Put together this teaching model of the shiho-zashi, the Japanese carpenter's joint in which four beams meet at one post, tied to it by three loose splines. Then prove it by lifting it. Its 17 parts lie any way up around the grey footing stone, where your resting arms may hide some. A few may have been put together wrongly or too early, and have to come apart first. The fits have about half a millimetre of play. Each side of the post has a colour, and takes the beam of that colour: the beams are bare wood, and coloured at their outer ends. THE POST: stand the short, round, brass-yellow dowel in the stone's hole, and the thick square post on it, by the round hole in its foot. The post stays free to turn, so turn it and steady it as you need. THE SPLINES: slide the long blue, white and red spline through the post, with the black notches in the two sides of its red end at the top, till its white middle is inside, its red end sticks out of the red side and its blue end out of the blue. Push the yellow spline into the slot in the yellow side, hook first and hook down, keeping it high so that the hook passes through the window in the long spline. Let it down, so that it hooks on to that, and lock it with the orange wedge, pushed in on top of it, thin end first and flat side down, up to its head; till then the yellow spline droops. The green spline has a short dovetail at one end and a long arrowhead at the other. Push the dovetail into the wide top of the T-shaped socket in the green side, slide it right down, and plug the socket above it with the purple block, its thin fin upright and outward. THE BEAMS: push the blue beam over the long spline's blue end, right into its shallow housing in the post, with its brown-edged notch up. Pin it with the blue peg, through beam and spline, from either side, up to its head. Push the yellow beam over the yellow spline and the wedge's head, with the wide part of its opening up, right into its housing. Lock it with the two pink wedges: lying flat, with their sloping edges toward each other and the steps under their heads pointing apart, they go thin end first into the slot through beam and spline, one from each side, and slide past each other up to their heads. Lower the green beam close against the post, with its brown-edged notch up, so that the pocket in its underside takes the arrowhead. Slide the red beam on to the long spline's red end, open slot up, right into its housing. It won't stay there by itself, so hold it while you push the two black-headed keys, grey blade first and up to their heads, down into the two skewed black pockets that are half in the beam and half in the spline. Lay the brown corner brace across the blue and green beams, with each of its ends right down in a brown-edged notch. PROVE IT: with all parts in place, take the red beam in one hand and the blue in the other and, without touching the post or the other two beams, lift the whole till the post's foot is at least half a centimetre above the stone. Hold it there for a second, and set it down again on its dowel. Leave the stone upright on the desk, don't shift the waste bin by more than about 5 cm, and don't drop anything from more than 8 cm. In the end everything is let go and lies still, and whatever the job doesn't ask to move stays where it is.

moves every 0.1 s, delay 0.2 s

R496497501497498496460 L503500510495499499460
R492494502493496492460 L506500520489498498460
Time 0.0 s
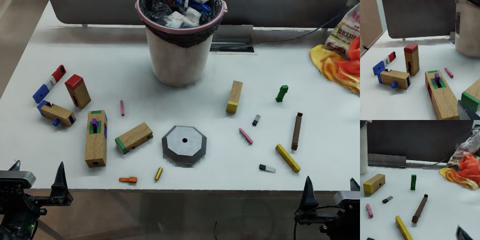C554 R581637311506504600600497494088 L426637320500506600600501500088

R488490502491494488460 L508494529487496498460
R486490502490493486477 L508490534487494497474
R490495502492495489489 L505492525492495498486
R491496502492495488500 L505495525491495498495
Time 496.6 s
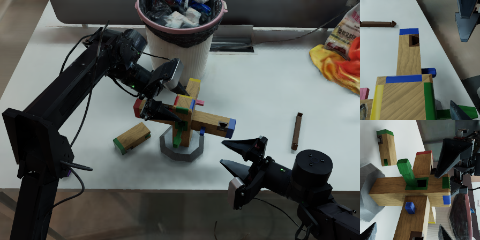C554 R526639329423524559496406534055 L504633357582553479474501403074

R506501510480509495500 L476503504490488512460
R505500509480509495500 L477501504491486512460
R505499509480509495500 L475500504492485512468
R505501509479509494500 L473496505493485511487
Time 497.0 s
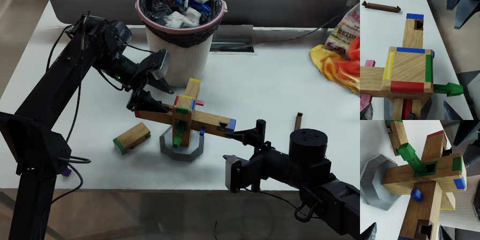C554 R528639334432543559496417556055 L494632359577561482485489402052

R506501509480509495500 L473496503493485510500
R506501508480509495500 L472497499492484510500
R506501508480509495500 L471497496492484510500
R506500508480510495500 L471498496493484510500
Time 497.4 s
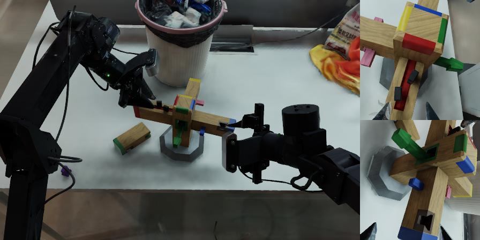C554 R530637338441560553500433575055 L484635360568572488505479402030

R506500508480510495500 L472500496492484510500
R506499507480509495500 L473501495492484509500
R506499507480509495500 L475502493492483509500
R507499506480509495500 L476502493492483510500
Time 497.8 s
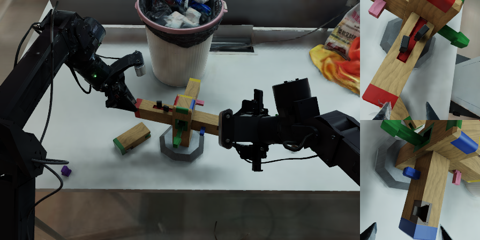C554 R532636342450575544506453588055 L472637359557582491527471408030

R507500506480509495500 L479503496493483510500
R507499506480509495500 L480504497493483510500
R507499505480509495500 L480505497494483510500
R507499503481509495500 L481505496494483510500
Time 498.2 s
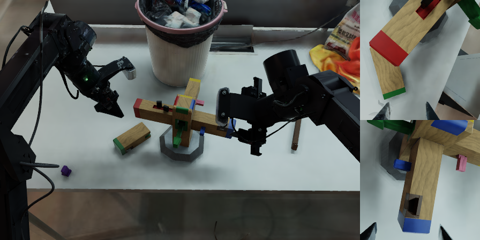C554 R533635346458586530515474596055 L463640356545589492548468419030

R507500501483508496500 L481505496495483510500
R506500500485507496500 L481506495495482510500
R504500498491504498500 L479507493494483511500
R503501496495501499500 L477507491494483511500
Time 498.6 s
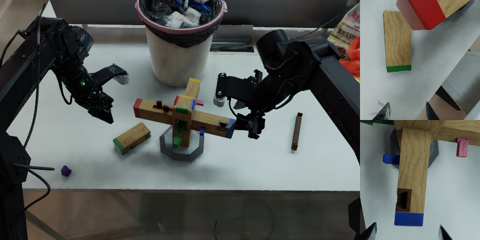C554 R535634349465592515524494597055 L455644353532594490567470432030

R502500497 L475509486493484512500
L473510483493484512500
L472512483494485512500
L471513484495486512500
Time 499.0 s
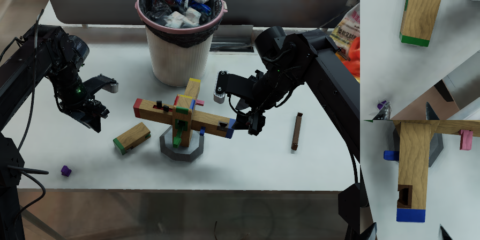C554 R535634348466594510527499596055 L446649349517597485583477449030

L478509489497490509500
L480507491499491507500
L482506492500492507500
L483506492500493507500
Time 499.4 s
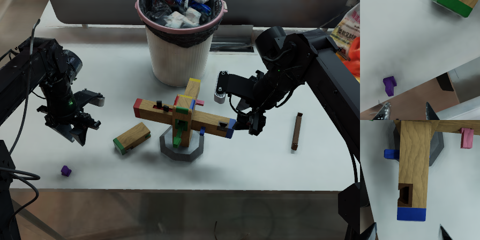C554 R536634348466594510527499596055 L436654342505598479591487461030

L486505494500494505500
L491502497501495503500
L492500498501495503500
L494500498501496503500
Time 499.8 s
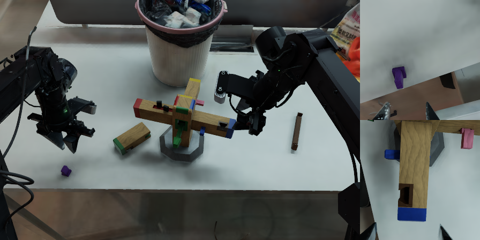C554 R536634348466594510527500596055 L430658339498597476594494467030

L494500497501496502500
L494500498501496502500
L494500498501496502500
L494500498501496503500
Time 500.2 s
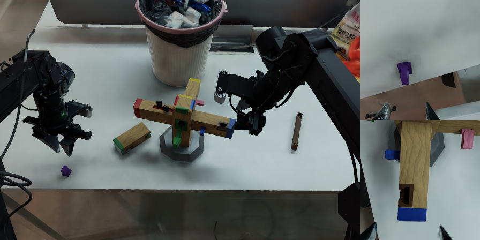C554 R536634348466594510527500596055 L427659337495597475595497470030

L495499499502496502500
L497498501502497501500
L499497502502498500500
L500497502
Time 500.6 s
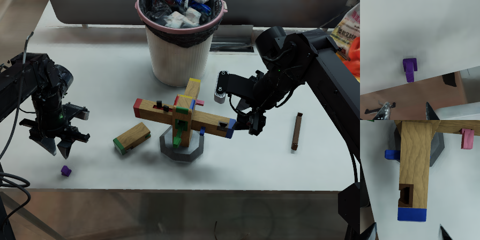C554 R536634348466594510527500596055 L425660336493596474596500472030

L501497502
L501497502
L501498502
L501498502
L501499501
